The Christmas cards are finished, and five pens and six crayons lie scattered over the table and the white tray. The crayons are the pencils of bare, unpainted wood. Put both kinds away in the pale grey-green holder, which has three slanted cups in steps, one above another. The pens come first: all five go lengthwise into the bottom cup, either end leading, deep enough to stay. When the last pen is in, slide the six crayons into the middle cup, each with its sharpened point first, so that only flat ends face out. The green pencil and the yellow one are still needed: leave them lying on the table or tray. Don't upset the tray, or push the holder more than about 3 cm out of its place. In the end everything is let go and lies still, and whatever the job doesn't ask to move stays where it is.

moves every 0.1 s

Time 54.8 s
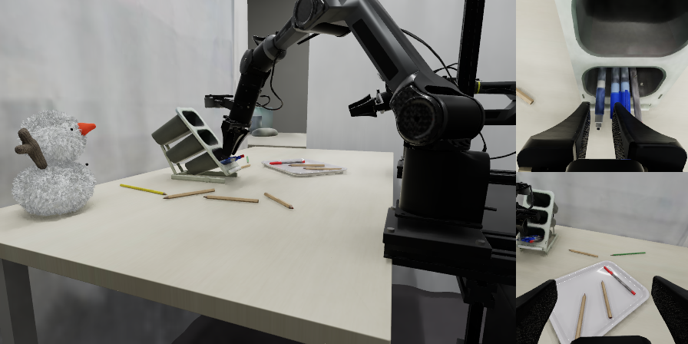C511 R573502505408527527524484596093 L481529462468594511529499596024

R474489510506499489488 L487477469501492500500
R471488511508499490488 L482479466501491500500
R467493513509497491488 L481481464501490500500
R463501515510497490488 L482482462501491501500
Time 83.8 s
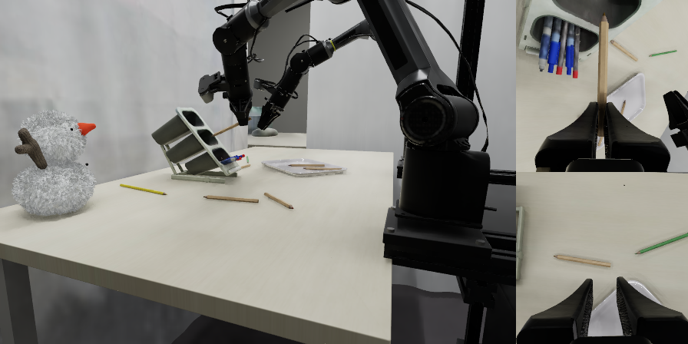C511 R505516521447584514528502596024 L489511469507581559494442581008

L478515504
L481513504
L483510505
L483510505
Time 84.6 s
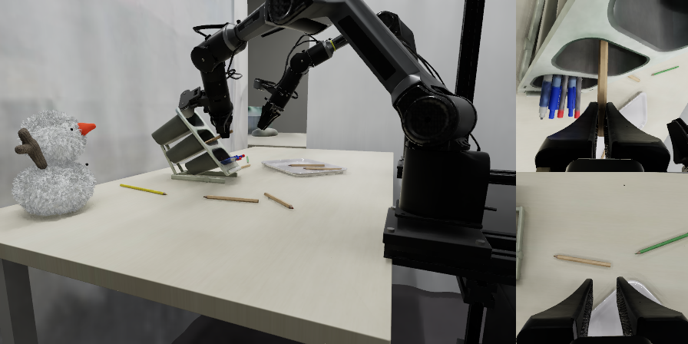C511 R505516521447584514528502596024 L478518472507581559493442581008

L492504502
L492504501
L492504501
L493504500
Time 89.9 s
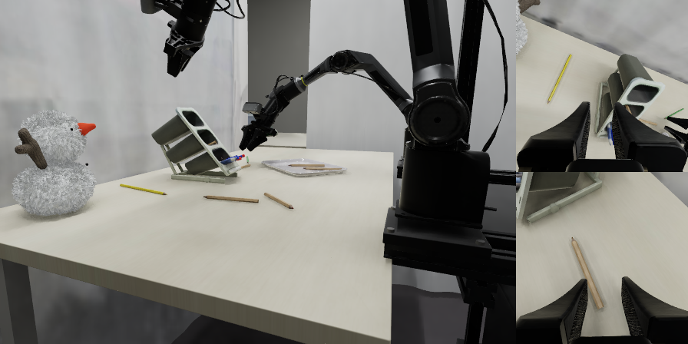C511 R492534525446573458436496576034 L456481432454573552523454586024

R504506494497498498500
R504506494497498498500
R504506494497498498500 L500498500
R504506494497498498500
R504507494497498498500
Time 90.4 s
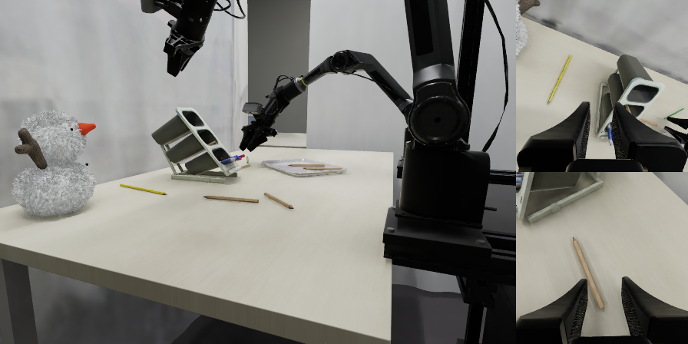C511 R492534525446573457435497576034 L456480432454572552523454585024

R503506495498498499500
R502504496
R501502497
R502502497
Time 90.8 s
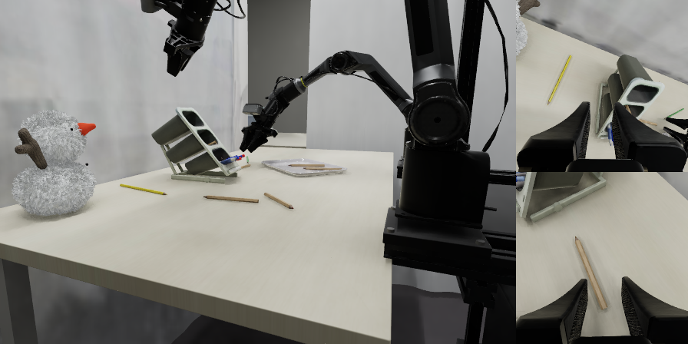C511 R492535524447572456434498575034 L456480432454572552524454585024

R502502497
R502502497
R502502497
R502502498
R502503498
R502502498
R502502498
R502502498
R501502498
R501502498
R501512499
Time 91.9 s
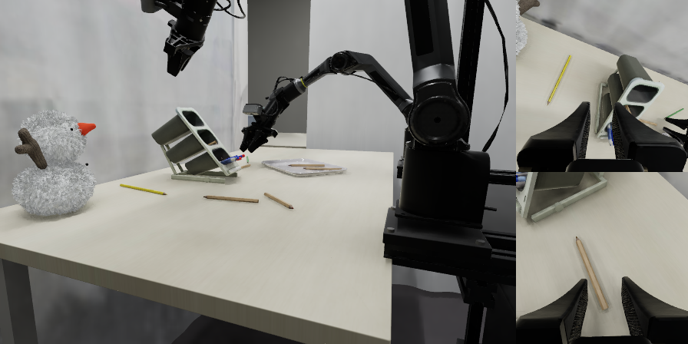C511 R493535524447572455434498575034 L456480432454572552523454585024

R502522500
R502530500
R501534502
R500529504
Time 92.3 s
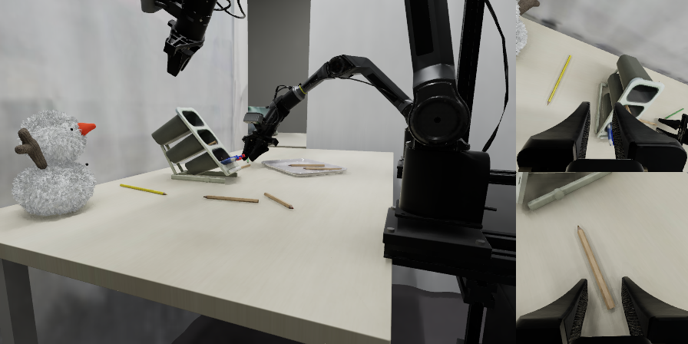C511 R493543523448572454433500574034 L456480432454572552523454585024

R499524504
R499517503
R499513503
R500509503501502499494
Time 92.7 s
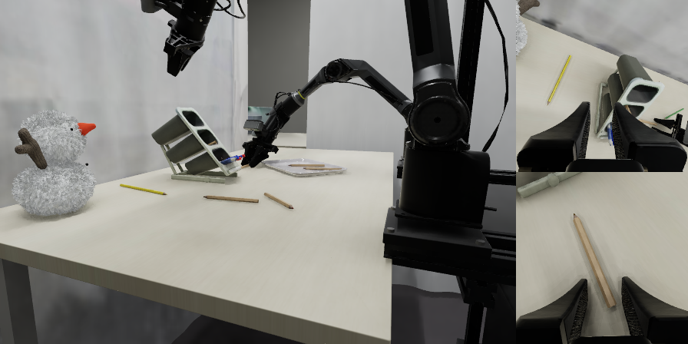C511 R493548523448572454433499574033 L456480432454572552523454585024

R500506503501502499494
R500504502500502499488
R500504502500501500488
R500504502500501500488
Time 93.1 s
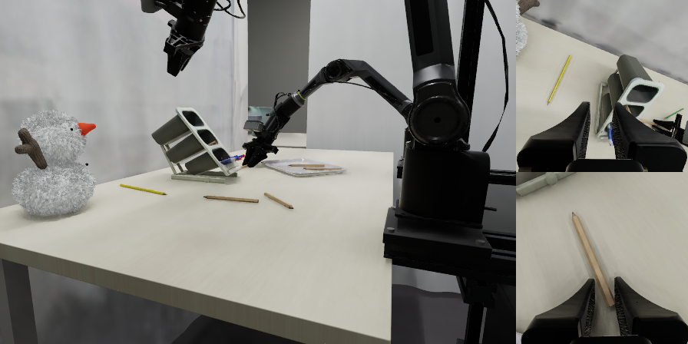C511 R493548523447572454434499575018 L456480432454572552523454585024

R500504502500501499489
R500504502501501499491
R501503502501501499494
R501503502501501499495
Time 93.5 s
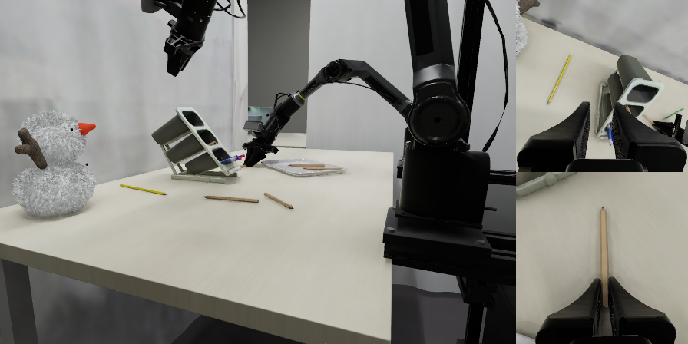C511 R493548523447572454434499575008 L456480432454572552523454585024

R500503502501501499495
R501504502501501499495
R501493501501501499504
R501482500500502498500
R504470491499508494500
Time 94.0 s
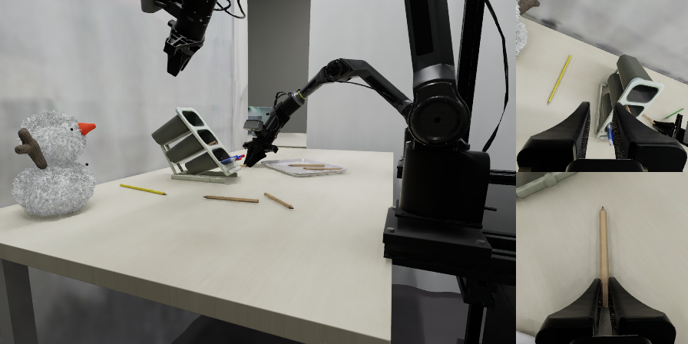C511 R494547524448572455436501576008 L456480432454572552523454585024

R506459483497513490500
R508457475496517488500
R508461473496519487500
R509465473496520488500
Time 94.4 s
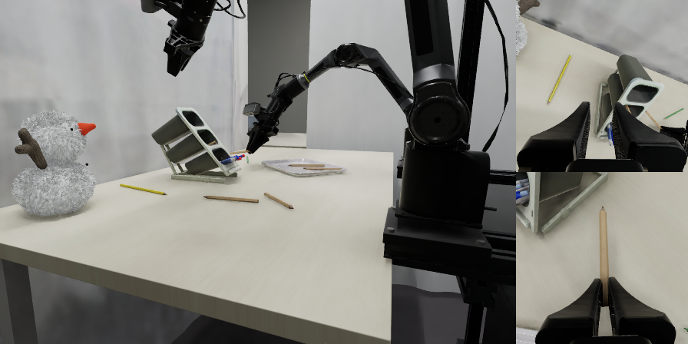C511 R496534515450577459450513586008 L456480432454572552523454585024

R510467474496520489500
R511465473496521490500
R512464472496521491500
R512462469496522491500
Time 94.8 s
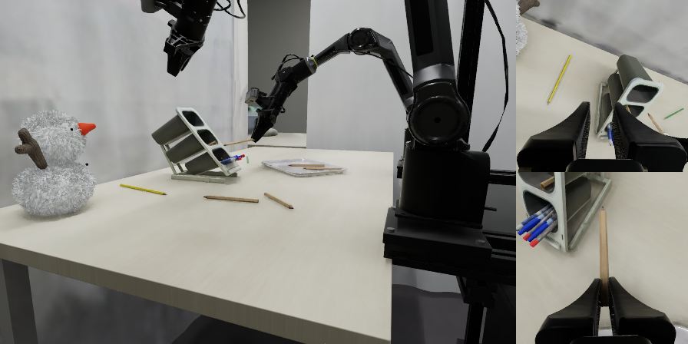C511 R500523505453581465472524593008 L456480432454572552523454585024

R512461466495522491500
R510462462494522492500
R508463460493521492500
R504469460493520492500
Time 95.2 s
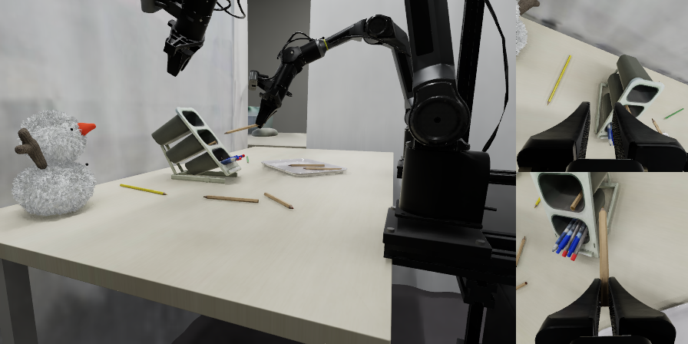C511 R503511492454584470498533594008 L456480432454572552523454585024

R501474460492519491500
R498480472495514494500
R494482472495514495500
R492483468495515494500
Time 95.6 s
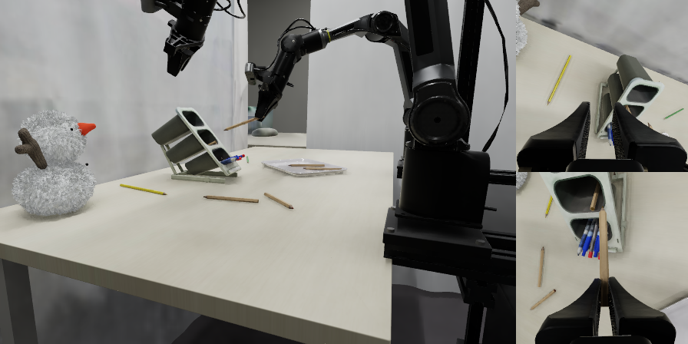C511 R502506481457586471517539591008 L456480432454572552523454585024

R492486474496513496500
R492491473497513495500
R492497476497512495500
R491498477497512495500
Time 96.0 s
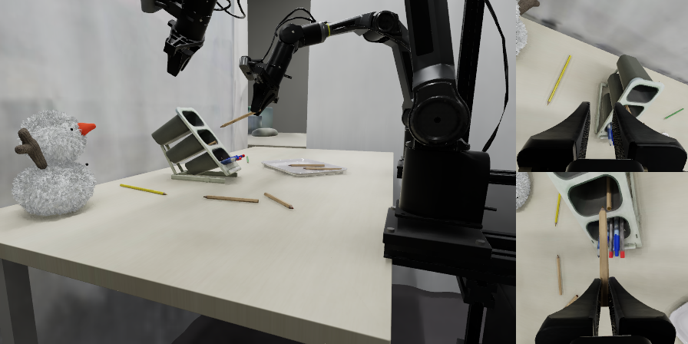C511 R500503472458587473532542585008 L456480432454572552523454585024

R492499482498509497500
R492499485499507498500
R492500488499506499500
R492500490500506499500
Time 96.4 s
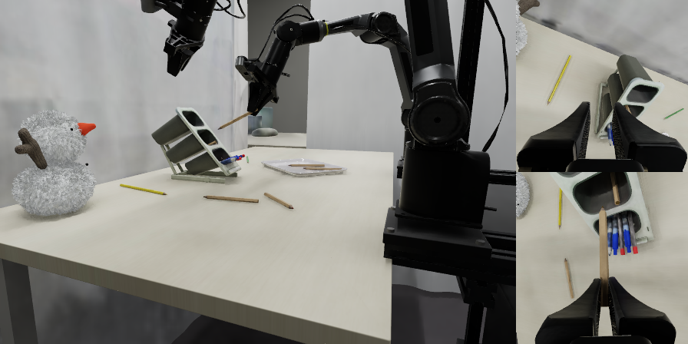C511 R498503466459587473541543580008 L456480432454572552523454585024

R492500491500505499500
R492500492500504500500
R493500492500504500500
R493500492500504500500
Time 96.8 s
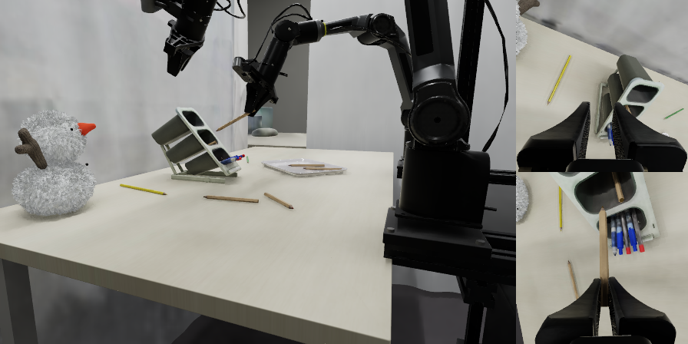C511 R496504464460588474545543578008 L456480432454572552523454585024

R493500493500504500500
R495499496
R496499498
R497499500
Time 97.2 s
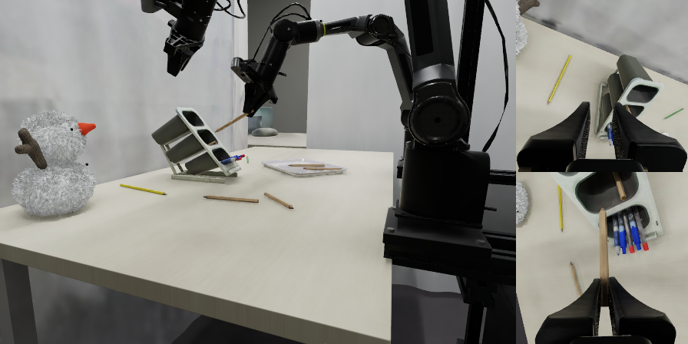C511 R495504462460588475548544576008 L456480432454572552523454585024

R497499500
R497499500
R497499500
R497499500
R497499500
R497499499
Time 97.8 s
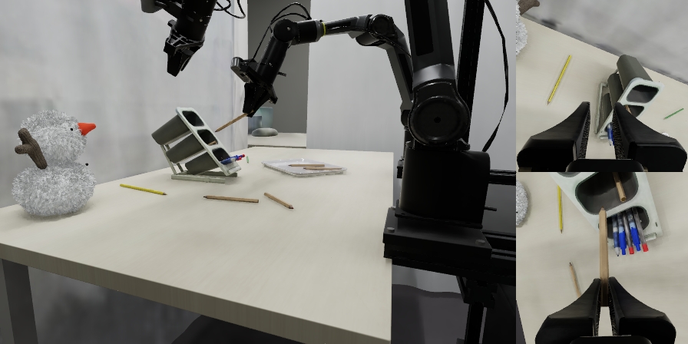C511 R495504462460588476548543577008 L456480432454572552523454585024

R498499499
R498499500
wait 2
R492505502
R485512505500499501500
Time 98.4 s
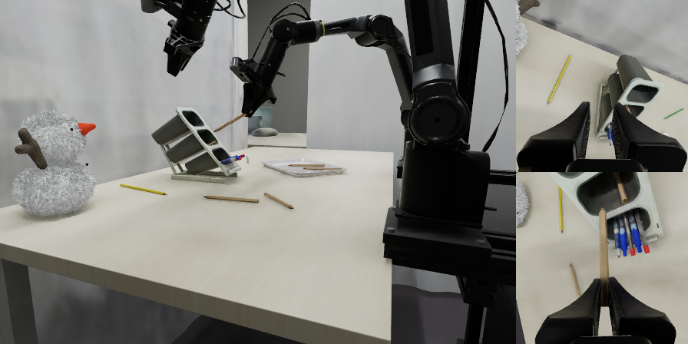C511 R494505462460588476548543577008 L456480432454572552523454585024

R475518508
R468521510
R476513509
R479511507
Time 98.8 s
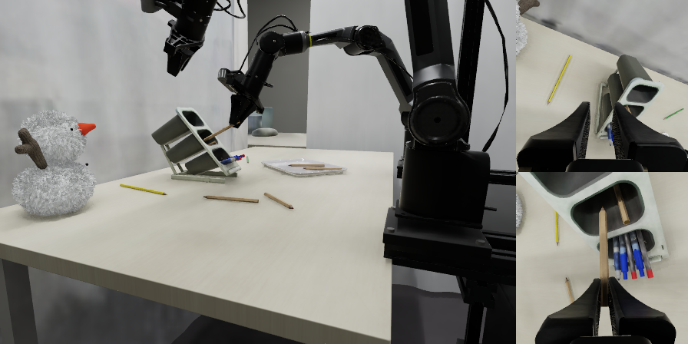C511 R486511465459588476547542578008 L456480432454572552523454585024

R480510506
R480510506
R484511506
R488509505
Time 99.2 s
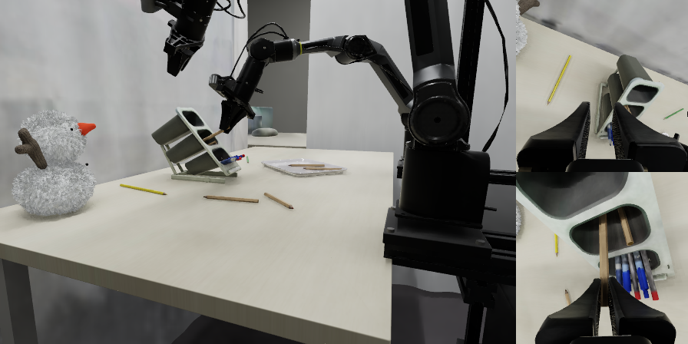C511 R479515466459588476546543578008 L456480432454572552523454585024

R490506504
R492504504
R493503504
R493503504
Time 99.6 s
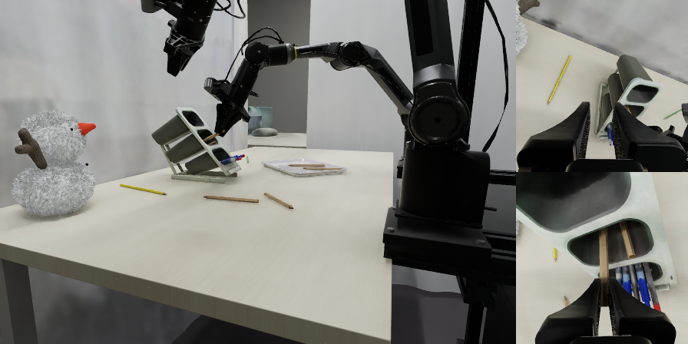C511 R476517467459588476546543578008 L456480432454572552523454585024

R493503504
R494503504
R496502503
R499501502500500500517
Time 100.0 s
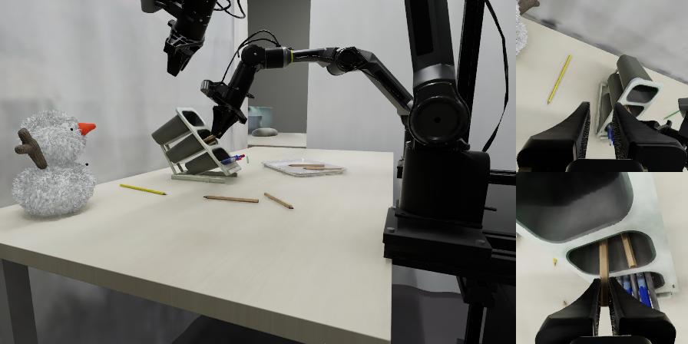C511 R474518468459588476546543578010 L456480432454572552523454585024

R500499501500500500517
R501499501499500500511
R501499502
R501499502
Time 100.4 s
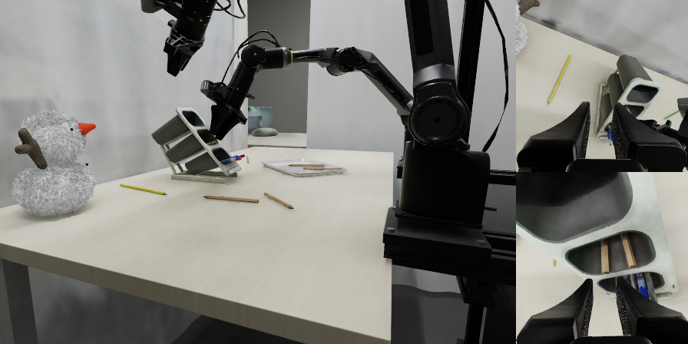C511 R474519468459588476547543578023 L456480432454572552523454585024

R500498502
R500498501
R500497501
R500497501
R500497501
R500497502
R500498502
R500498502
R500498501
R500497501
R500497501
R500497501
R500497501
R500497501
R506494495503500501500
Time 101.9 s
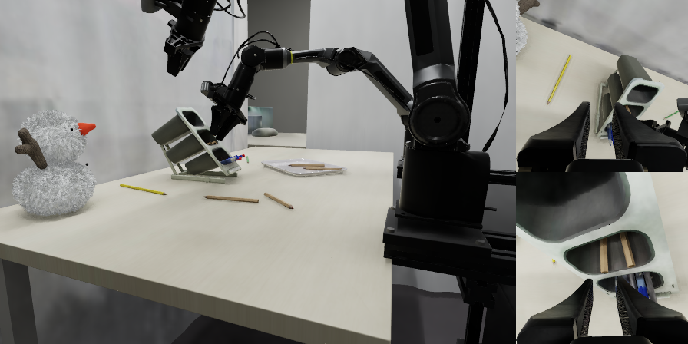C511 R474519468460588476547543577023 L456480432454572552523454585024

R511491488506500502500
R513495476510500504500
R513500464513500506500
R512505459514500506500
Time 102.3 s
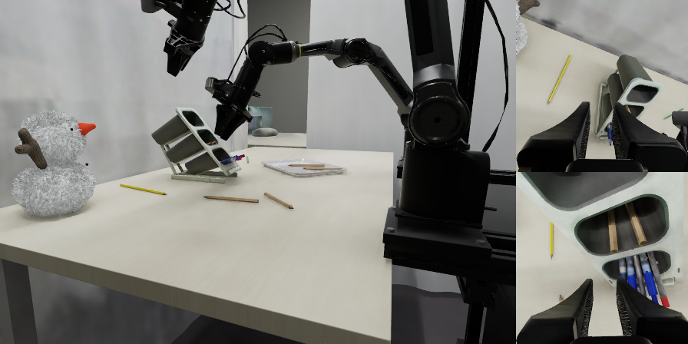C511 R479519460458589485545535582023 L456480432454572552523454585024

R512507459514499507507
R512506461513499508507
R511505463512499509500
R512505462512498510500
